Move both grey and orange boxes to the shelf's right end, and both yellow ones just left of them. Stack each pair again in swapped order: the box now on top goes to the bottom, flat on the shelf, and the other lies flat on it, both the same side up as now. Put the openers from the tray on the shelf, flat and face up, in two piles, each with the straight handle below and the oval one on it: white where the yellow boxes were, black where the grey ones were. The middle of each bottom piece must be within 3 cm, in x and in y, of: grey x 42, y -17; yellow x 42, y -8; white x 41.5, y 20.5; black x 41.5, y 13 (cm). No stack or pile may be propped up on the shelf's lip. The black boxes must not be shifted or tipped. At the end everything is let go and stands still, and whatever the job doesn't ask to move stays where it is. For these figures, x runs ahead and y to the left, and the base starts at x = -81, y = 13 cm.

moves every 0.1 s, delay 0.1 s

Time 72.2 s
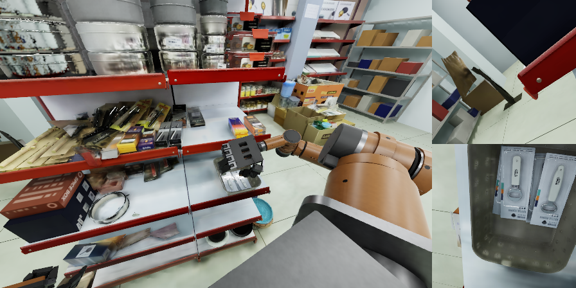C534 R521630382497594535595514471068e640611362 L322692292430538560568510573151e358638204 E471534

hold
R500506501500501500473
R501511502499501501473
R503524504498501502500
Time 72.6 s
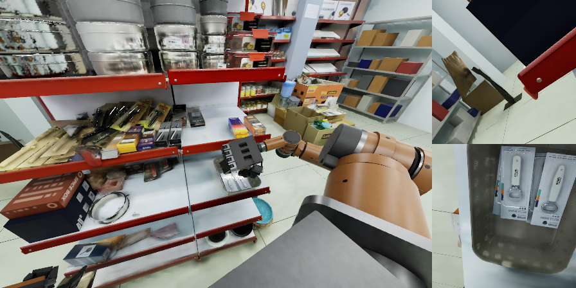C534 R522631382497594535594515470041e640613360 L322692292430538560568510573151e358638204 E471534

R505534507497502503500
R505544511496502505500
R504550514495502505500
R499545523494501505500
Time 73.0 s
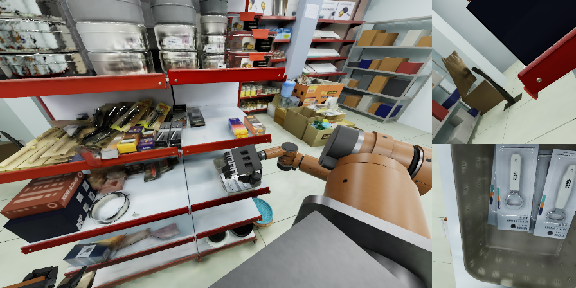C534 R523647387492594533593519468041e636621352 L322692292430538560568510573151e358638204 E471534

R494539533495499506500
R490532537495498505500
R489527538495498504500
R490523535498496503500
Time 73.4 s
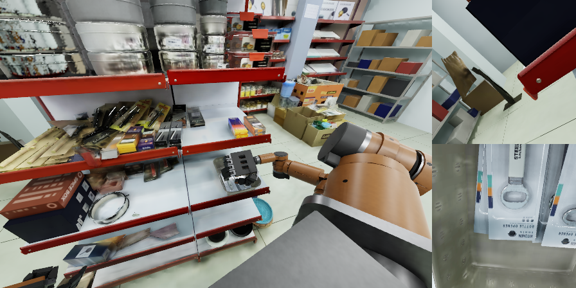C534 R521662398485595526592523468041e626626354 L322692292430538560568510573151e358638204 E471534

R491521529500495502500
R493514519501496501500
R495508511501497501500
R498504505
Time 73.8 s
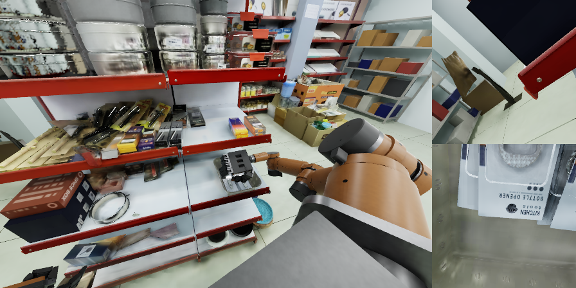C534 R518671410479595524593527475041e611623367 L322692292430538560568510573151e358638204 E471534

hold
hold
hold
R501503500
R502506500
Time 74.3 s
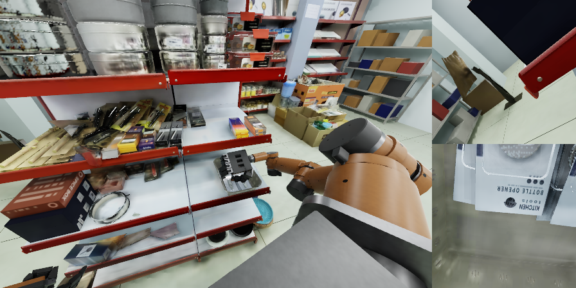C534 R517672411479595525593527476041e609622369 L322692292430538560568510573151e358638204 E471534

R501507499
R500507499
R504504501
R508501503
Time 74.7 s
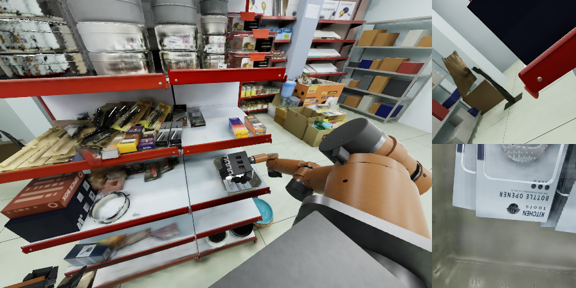C534 R518675411479595525593527476041e608622369 L322692292430538560568510573151e358639204 E471534

R510501504
R510501503
R506500502
R502500501
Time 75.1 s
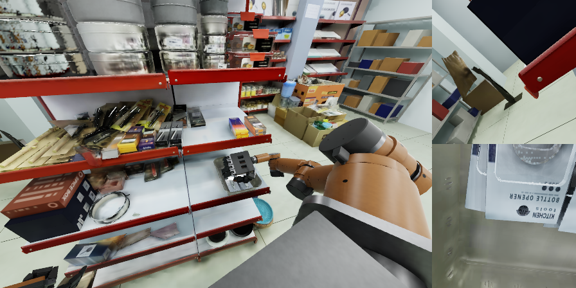C534 R522675412479595525593527476041e609621370 L322692292430538560568510573151e358639204 E471534

hold
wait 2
R500497500
R500494500
R500493500
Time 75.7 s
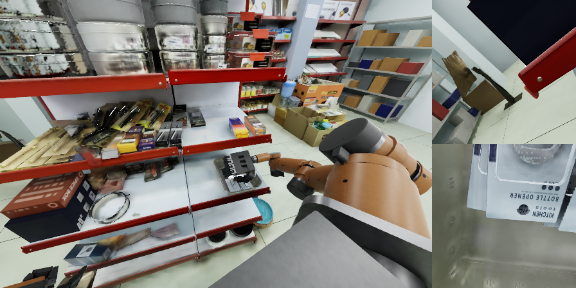C534 R522674412479595524593527476041e610621370 L322692292430538560568510573151e358638204 E471534

R500493500
R502496500502500498500
R504498499505500496500
R507498498510500494527
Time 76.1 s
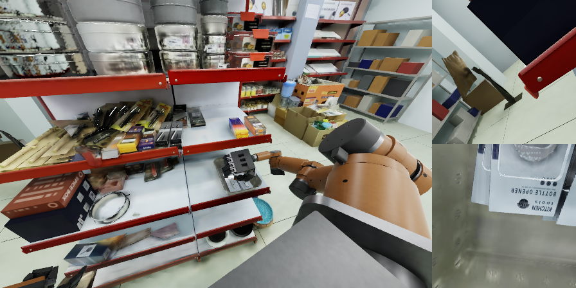C534 R522671412481594527594526476041e613621368 L322692292430538560568510573151e358638204 E471534

R510498498513501492527
R509499497510500493509
R506499497507499495500
R503500499503500498500e502504495
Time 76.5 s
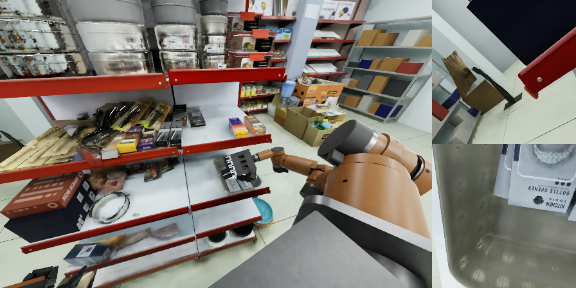C534 R526670412490591541596520479069e621622364 L322692292430538560568510573151e358638204 E471534

Re497504496
hold
hold
hold
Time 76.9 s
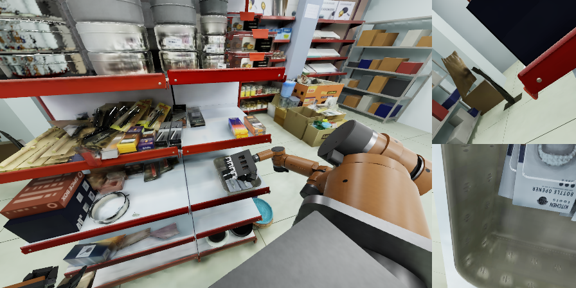C534 R526670412491590542596519479069e621622363 L322692292430538560568510573151e358638204 E471534

hold
hold
R498506500
R497511501500499500500
R498513500
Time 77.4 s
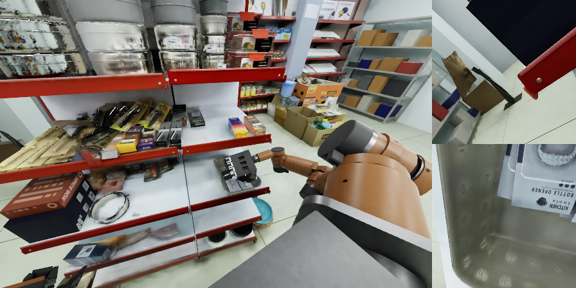C534 R526672412491590542596519480069e621623363 L322692292430538560568510573151e358638204 E471534

R500512500
R500507500
R500502500
R500500500500500500482
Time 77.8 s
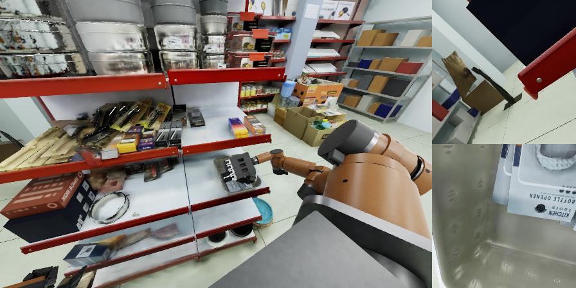C534 R526676412491590542596519480068e619623364 L322692292430538560568510573151e358638204 E471534

R500500500500500500482
hold
hold
hold
